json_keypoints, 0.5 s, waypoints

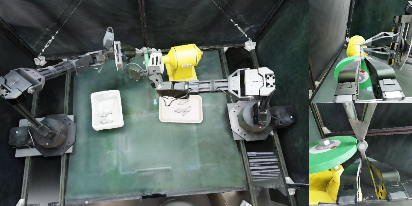R 290 -28 244, 94 9 -32, 33 -6 94, 13. L 291 28 241, 8 -100 -2, -95 -9 31, 8. Camera -221 -6 1044, 32 -1 -95, -7 -100 -1
{"right": {"points": [176.7, -38.3, 282.1, 284.5, -27.2, 228.0, 295.2, -29.0, 259.0]}, "left": {"points": [281.0, 147.6, 243.4, 278.0, 26.8, 245.2, 304.3, 29.2, 236.7]}}

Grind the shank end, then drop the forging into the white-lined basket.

{"right": {"points": [133.9, -49.0, 307.6, 236.4, -37.5, 242.4, 253.3, -40.1, 283.8]}, "left": {"points": [280.9, 147.7, 276.0, 279.3, 27.8, 265.3, 298.2, 29.8, 259.3]}}
